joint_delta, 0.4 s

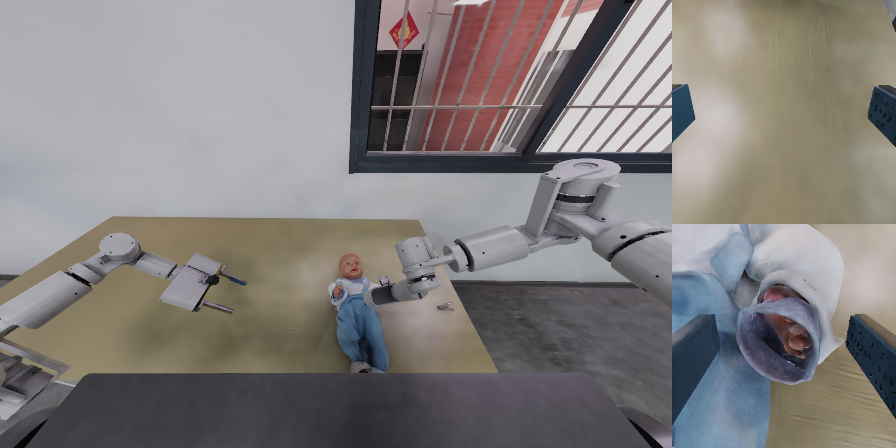R joints -2 88 -19 -97 59 71 92, 406 -153 113, 42 9 -90, 22 -98 0, 69. L joints -111 -44 117 -95 -97 77 74, 397 346 142, -3 -76 -65, -100 4 0, 94. Torso joints 227. Base. Camera 56 -1 739, 77 1 -64, 0 -100 -1

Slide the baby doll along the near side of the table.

R501504493508501492502501 B500500500
